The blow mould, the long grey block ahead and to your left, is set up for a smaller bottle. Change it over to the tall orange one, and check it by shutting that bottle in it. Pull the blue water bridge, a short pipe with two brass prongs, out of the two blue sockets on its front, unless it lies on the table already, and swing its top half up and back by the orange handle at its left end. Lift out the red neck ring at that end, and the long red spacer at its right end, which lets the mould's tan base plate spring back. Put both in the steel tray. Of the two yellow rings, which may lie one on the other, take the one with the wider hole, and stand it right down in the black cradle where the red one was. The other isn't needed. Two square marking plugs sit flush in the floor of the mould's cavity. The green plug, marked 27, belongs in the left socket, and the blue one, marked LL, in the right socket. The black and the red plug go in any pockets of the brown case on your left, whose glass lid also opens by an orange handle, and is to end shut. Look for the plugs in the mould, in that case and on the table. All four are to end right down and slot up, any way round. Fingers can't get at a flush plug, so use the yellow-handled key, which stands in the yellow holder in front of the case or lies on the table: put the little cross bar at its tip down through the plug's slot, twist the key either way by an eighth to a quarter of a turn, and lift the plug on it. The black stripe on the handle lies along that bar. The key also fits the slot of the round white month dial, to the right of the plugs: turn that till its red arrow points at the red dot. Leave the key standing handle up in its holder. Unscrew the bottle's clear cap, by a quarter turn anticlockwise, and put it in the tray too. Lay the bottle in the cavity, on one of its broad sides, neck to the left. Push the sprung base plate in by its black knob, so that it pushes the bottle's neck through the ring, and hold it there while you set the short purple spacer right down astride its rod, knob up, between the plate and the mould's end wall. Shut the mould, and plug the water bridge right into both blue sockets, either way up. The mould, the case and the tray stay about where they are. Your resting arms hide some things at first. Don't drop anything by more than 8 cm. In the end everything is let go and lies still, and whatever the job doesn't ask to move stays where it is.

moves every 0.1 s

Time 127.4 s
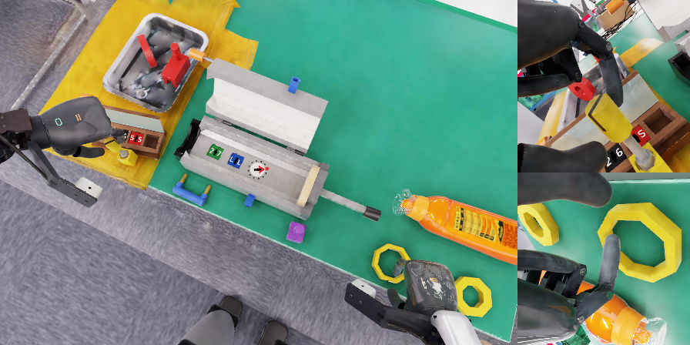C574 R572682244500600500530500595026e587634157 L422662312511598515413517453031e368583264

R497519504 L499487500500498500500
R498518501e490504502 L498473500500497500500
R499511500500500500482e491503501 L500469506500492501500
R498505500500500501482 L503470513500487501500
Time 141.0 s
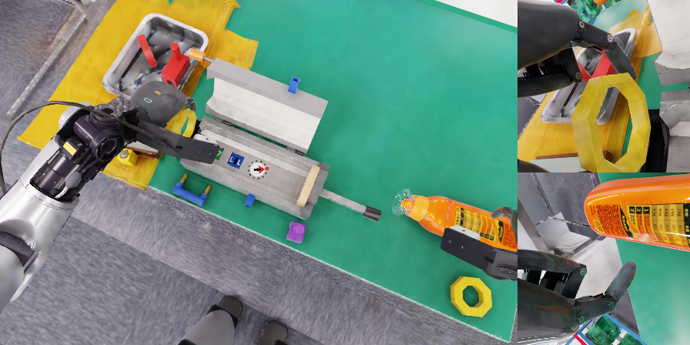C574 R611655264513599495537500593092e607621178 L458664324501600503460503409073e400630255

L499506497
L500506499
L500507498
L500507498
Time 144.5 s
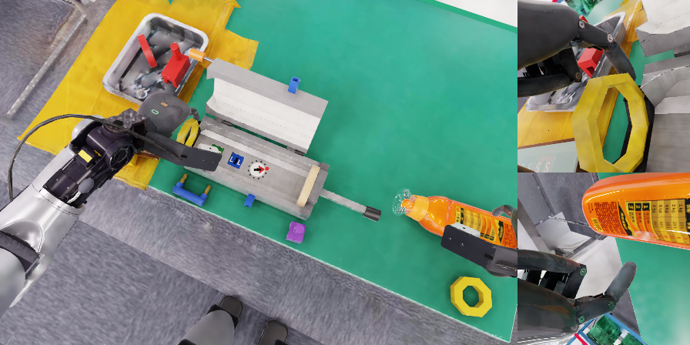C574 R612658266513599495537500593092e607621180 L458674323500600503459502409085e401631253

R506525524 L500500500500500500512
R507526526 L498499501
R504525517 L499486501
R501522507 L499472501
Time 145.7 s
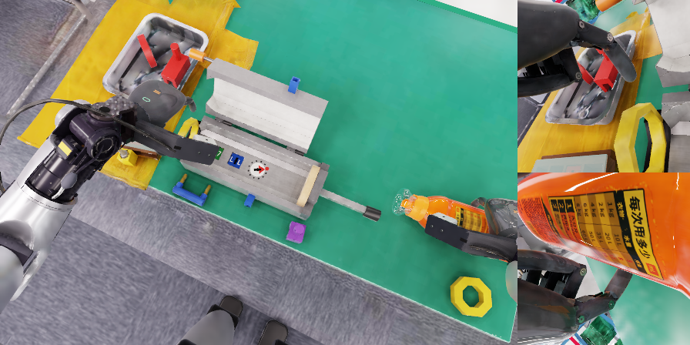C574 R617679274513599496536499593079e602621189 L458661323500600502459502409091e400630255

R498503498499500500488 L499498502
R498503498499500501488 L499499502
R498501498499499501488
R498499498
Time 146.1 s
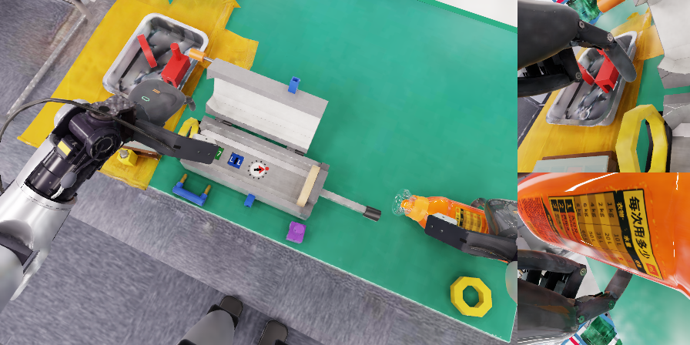C574 R617679273513599495536500593079e602621189 L458661323500600502459502409091e400630255

R498494499
R499489500
R500483501
R500480501
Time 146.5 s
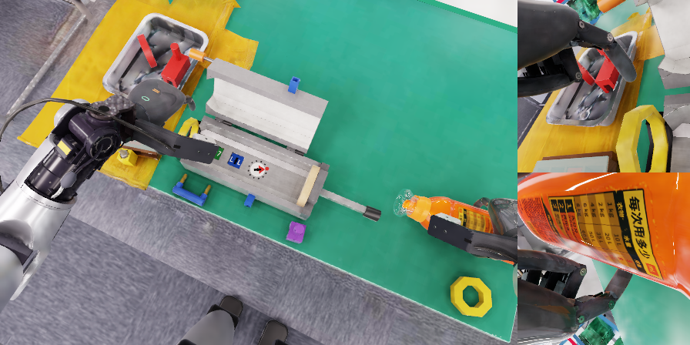C574 R616674273513599494535501594079e604620188 L458661323500600503459502409091e400630255

R500487501
R501495501
hold
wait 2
R498485501 L514491493507510499500
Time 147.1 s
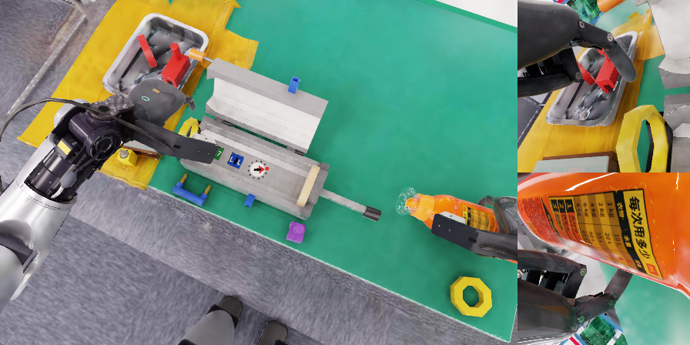C574 R616671273513599494535501594079e604620187 L459660323501600505457505410091e400630255

R497471501501500500490 L527483487513519498500
R479468505507498499490 L537478479518526497500
R460474506510496499490 L542475476521529496500
R447481508510493503490 L543472472520531495500
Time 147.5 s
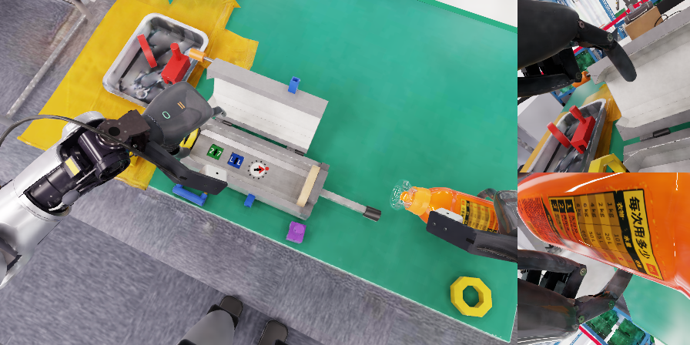C574 R608660274514599502533493594079e604621185 L472652316511596526432526432091e395627257

R445482513510491506490 L541469473520531493500
R446483519510489509490 L538466473520530490496
R447484523510487512490 L536466471518530488500
R449486527510484515490 L532464470516530486500
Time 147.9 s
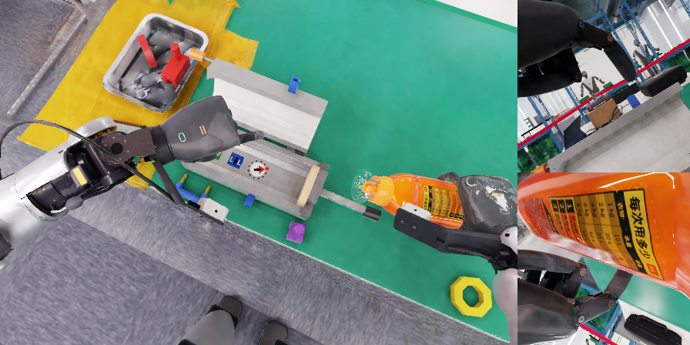C574 R587653281500598518520482596079e599624187 L489638305540582541417551479091e394623261

R451487530509483517490 L530462470515530484500
R453488533508481519490 L529463471514529483500
R454488537509479521490 L530464471512528482500e516493524
R462490533507482518490 L531484485507518488500e522494524
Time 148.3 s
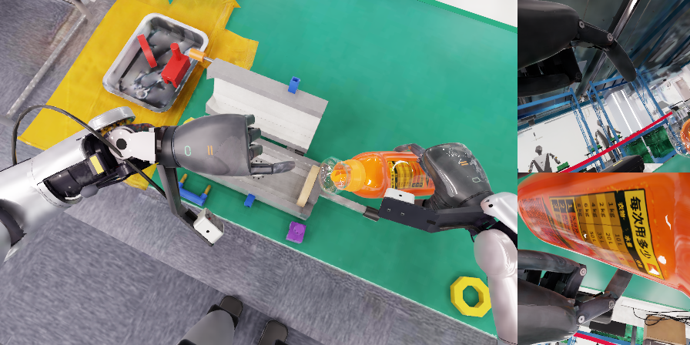C574 R566648295463589525497471596079e594621200 L503622291576558530435571528091e399622268

R468491528505485515490 L531504500504508496500
R481494517503492509490 L521505501501504498500
R492497507501498503490 L508499499e506499505
R497499501
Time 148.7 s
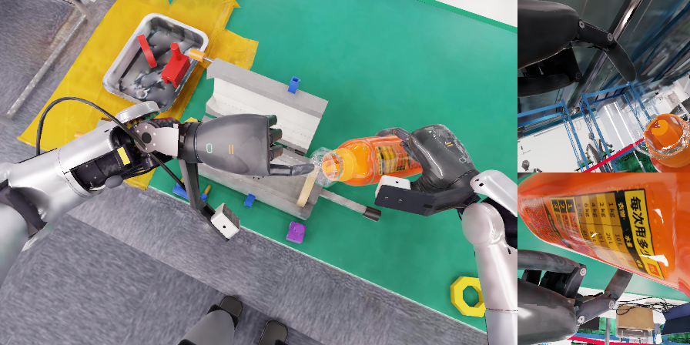C574 R560647301452584524491468594079e589617209 L509623292579555527439572533091e406622272

R498499500
R498499500
R498499500
R498499500
R498499500
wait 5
L513503497500498498500
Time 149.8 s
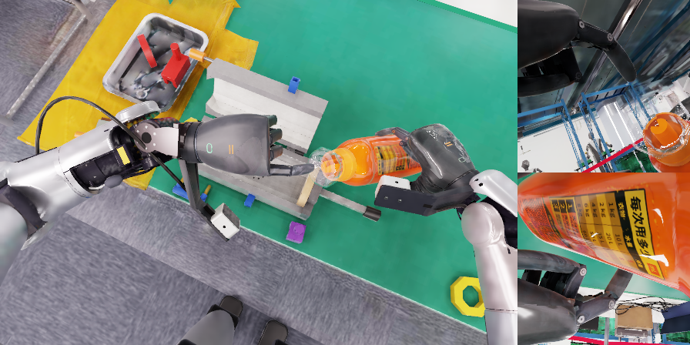C574 R559646301451584524491467594079e589617209 L510623292579555527439572532091e406622272

L526506494500497495500
L531509492499499494500
L530511495499499496500e523503505
L527511500e521497510
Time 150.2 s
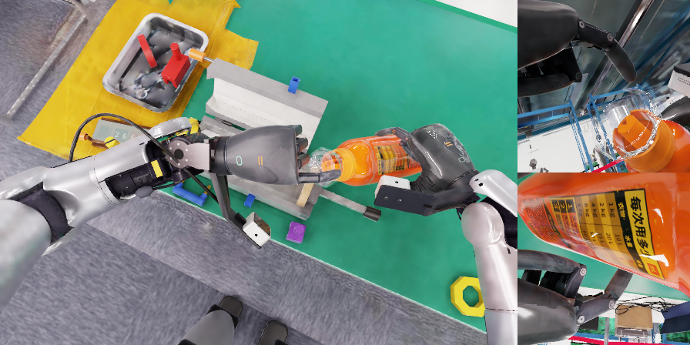C574 R559646301451584524491467594079e589617209 L521628290581550529442576530091e415626272

L523510505
L514505504500500499481
L506500500500500499481
L502500499500500500476e499495506
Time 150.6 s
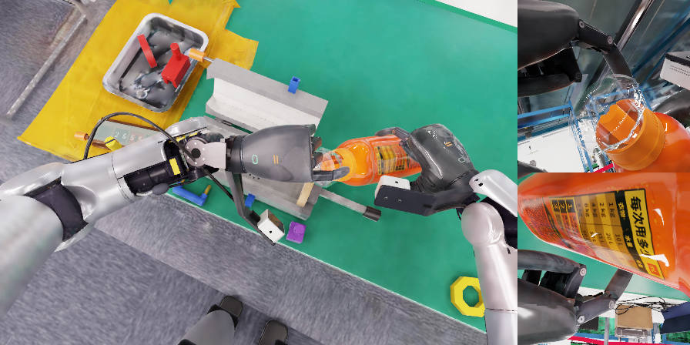C574 R559647301451584524491467594079e589617209 L526629291582549529443577530065e420625274

Re506497500 L501500499500500500483e498493508
Re506496500 L499501501501500501489
L500501501501500501494
L500501501501500500495
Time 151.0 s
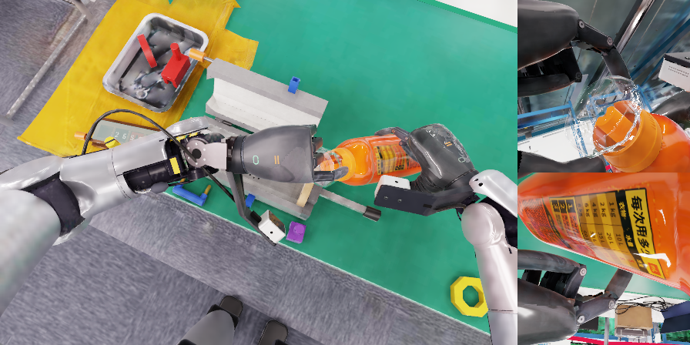C574 R559646301451583524491467594079e590616209 L526629291582549529443577530054e419624275

hold
R501502499504503500490 L500502499488493496500
R501502499508506502490 L500502499475486492500
R501503498510506504490 L499503497470483491500
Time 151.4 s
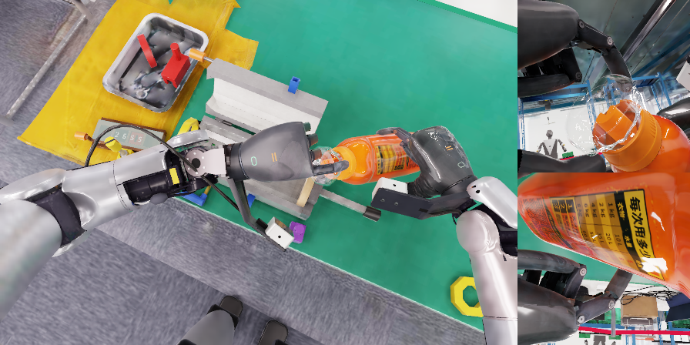C574 R559646301451581532495461592079e590619207 L526629291582549529446584511053e419627271

R501503497510506504490 L499503497470482491500
R501503497510507504490 L499503497470482490500
R501503498510507504490 L499502497470483490500
R501503498510506504490 L500502497470483490500
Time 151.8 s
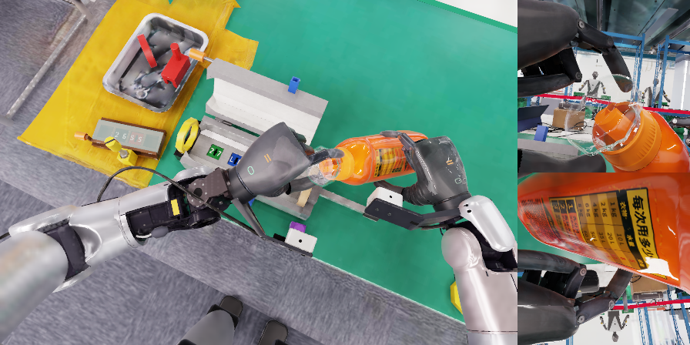C574 R559646301450571550507445583078e587624201 L526630291582550529465583456052e420635257

R501502498510507504490 L500501497471482490500
R500503498509507504490 L500501496470482490500
R499502499509506504490 L500501496470483490500
R500502500506504502490 L499500496483491494500
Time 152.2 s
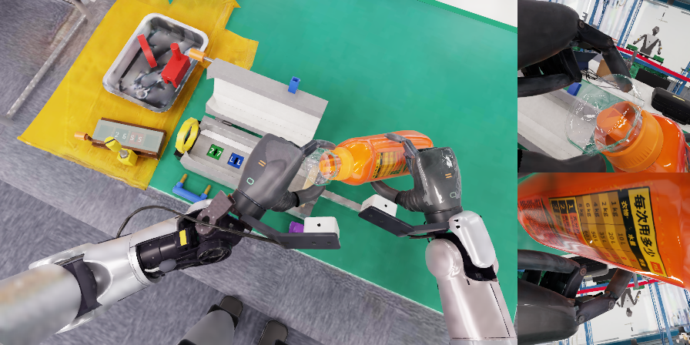C574 R559647300452561563516435574078e584628198 L526630290581550529490562422052e426640243

R500501500 L498499496495498498500e506504479
L496497496e502503482
Re505498501 L494495495
Re505498501 L496497496
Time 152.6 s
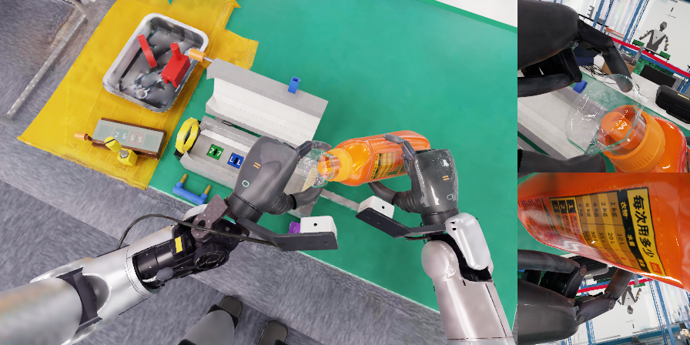C574 R558647300452560564517435574078e583628198 L524629289582550529492560420052e426641238

R503499501 L499499498
R503499501
hold
hold
L496498498500500500495
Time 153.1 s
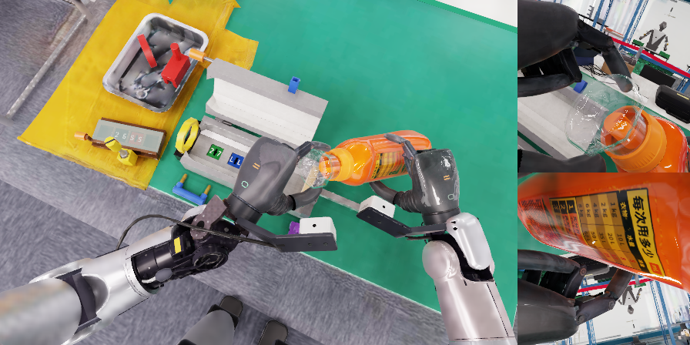C574 R559647300452560564517435574079e584628198 L524628289582550529492560420052e426641238

L493496497500500500505
L486493496
L481490495
L474490497499499501500e483499483
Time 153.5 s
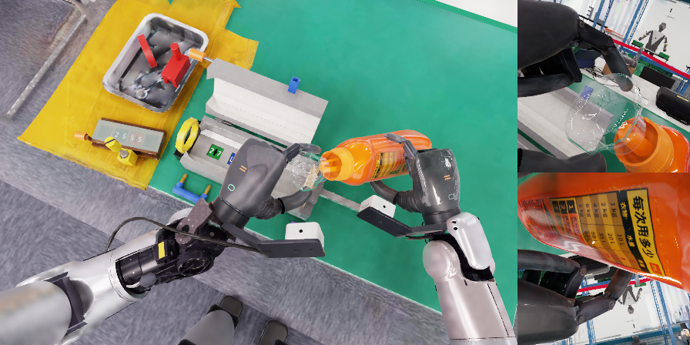C574 R559647300452560564517435574079e584627198 L518625287582550529491560420051e420640236

L469491499499498502500e481499480
L462503515495493505500
L458515531493490509500
L456518538493488511500
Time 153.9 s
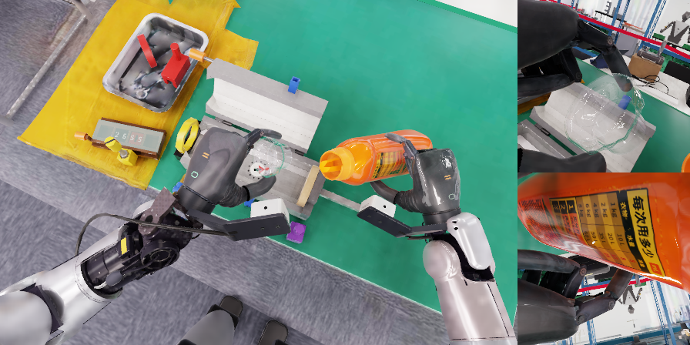C574 R559647300452560564517435574079e584627198 L502627295574560532495552415051e413639232

L456517538493488511500e493499494
L456517538493488511500e500500492
L457517538491487510500
L457517539492488510500
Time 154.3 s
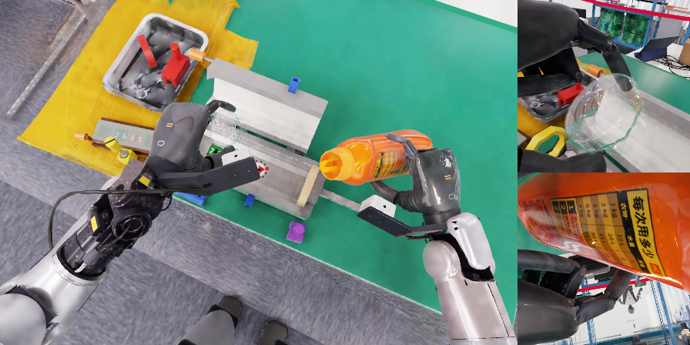C574 R559647300452560564517435574079e584627198 L484635310557575535502541409051e411639233

L456516540493488510500e505501507
L456517540493488511500e512503507
L458516539492488509500
L457515540493488510500
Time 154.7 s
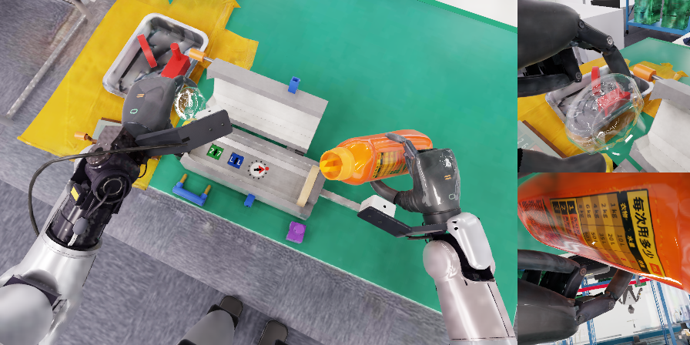C574 R559647300452560564517435574079e584627198 L466643326538586533512531406051e412639238

L456515541493488511500e511499522
L457515541493488510500e516499523
L460515540493487508500
L458515540493488510500
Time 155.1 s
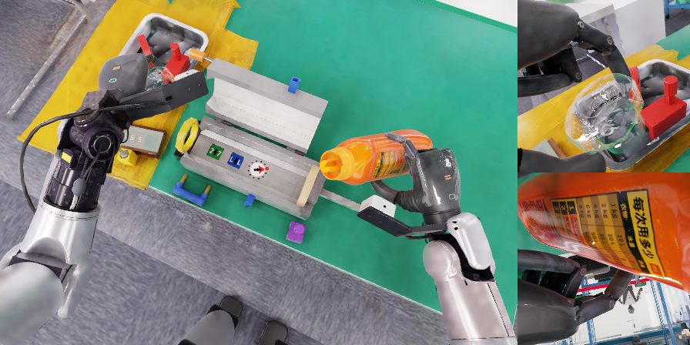C574 R559647300452560564517435574079e584627198 L450650340521593528522524405051e415638246

L456515541493488511500
L456514541493488510500e513490534
L457514541493488510500e517487536
L468518536494490507500
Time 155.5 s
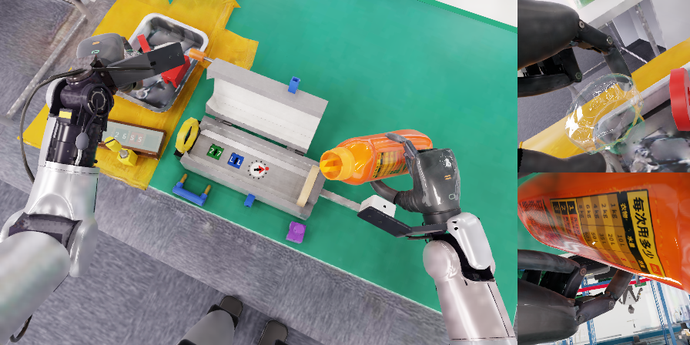C574 R559647300452560564517435574079e584627198 L430659357500598518536517408051e418633261

L471522532495492507500
L482529520497495504500
L492532512499498501500e511494512
L498534505e511496508
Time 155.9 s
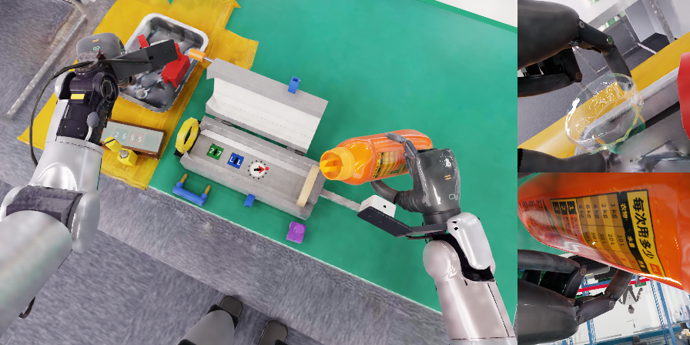C574 R559647300452560564517435574078e584627198 L422671365493599514541516410051e420628270

L503532503
L502525501
L502518500
L502508500
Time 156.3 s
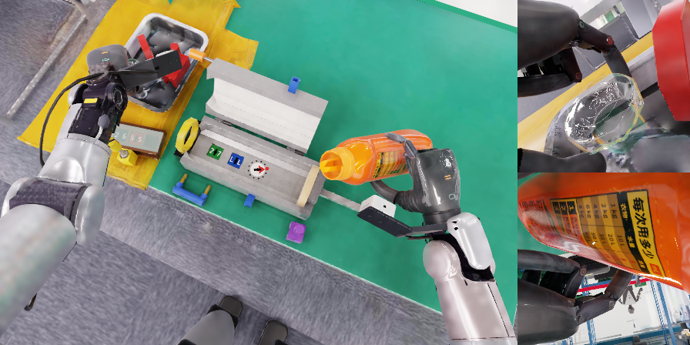C574 R559647300452560564517435574078e584627198 L422681365493599514541515410051e422627272

L503502500
L502500501
L502500501
hold
